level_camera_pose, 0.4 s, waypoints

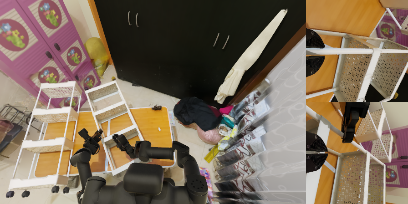R -300 1215 382, -66 45 60, 71 10 70, 3. L -442 1259 441, -4 67 74, 82 -39 41, 14. Camera 1446, 0 87 50, 100 0 0
R425804345434545560571510570003 L390815360496567574582461541014

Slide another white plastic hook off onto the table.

R426799348434544561571510570000 L389815360496567574582461540000
